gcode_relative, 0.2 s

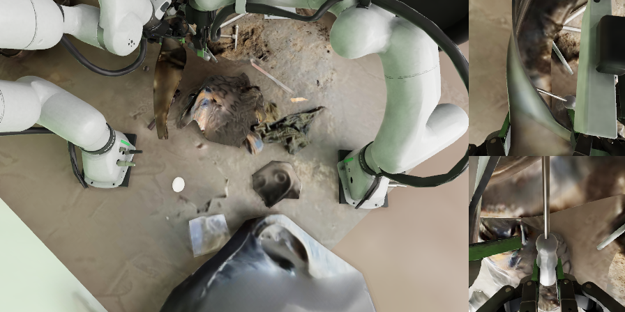R 356 154 148, -36 8 -93, 91 -19 -37, 22. L 356 250 191, 29 -22 -93, 8 -96 25, 67. Camera -282 -4 1041, 27 1 -96, 8 -100 1

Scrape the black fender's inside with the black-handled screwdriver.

T1 G91 G1 X0.1 Y-0.2 Z-0.5 A0.0 B0.1 C-0.1 S0.0
T2 G91 G1 X0.4 Y-0.1 Z0.2 A0.0 B0.0 C0.0 S28.1
